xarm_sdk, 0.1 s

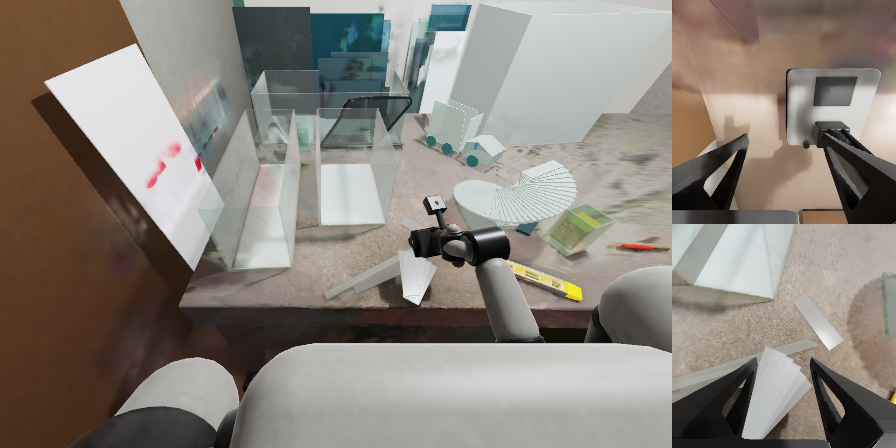R 515 -175 100, 67 16 -72, 24 -97 0, 63. L 138 257 -175, 9 0 -100, 0 -100 0, 89. Base. Camera 62 60 630, 70 0 -72, 0 -100 0
right.set_servo_cartesian([514.7, -175.1, 100.4, 179.9, -43.6, 13.6])
right.set_gripper_position(597)
left.set_servo_cartesian([137.9, 257.2, -174.7, 179.9, -5.0, -0.1])
left.set_gripper_position(842)
base.move(0.0, 0.0, 0.0)

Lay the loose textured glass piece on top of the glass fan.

right.set_servo_cartesian([535.6, -187.4, 90.7, 179.5, -41.7, 21.7])
right.set_gripper_position(611)
left.set_servo_cartesian([137.9, 257.2, -174.8, 179.8, -5.1, 0.0])
left.set_gripper_position(848)
base.move(-0.1, -0.1, 0.0)
